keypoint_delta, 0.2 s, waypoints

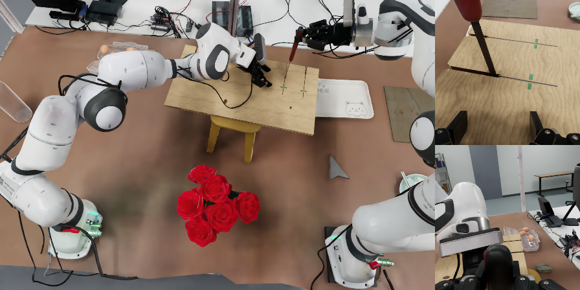R 297 753 798, -94 26 21, 23 8 97, 31. L 221 939 765, 74 68 0, 0 0 -100, 71. Camera 1196, 2 90 44, 100 -2 0

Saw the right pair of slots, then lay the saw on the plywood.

R496452474508506529492497469 L502514502499500502500500493
